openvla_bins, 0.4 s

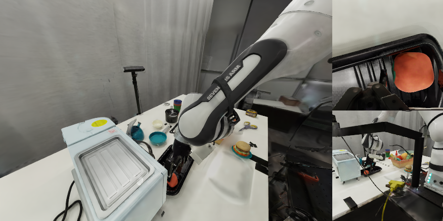R 31 271 449, -24 95 20, -64 0 -77, 66. Camera 500, 2 -88 -47

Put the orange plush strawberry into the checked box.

126 136 130 128 128 128 192
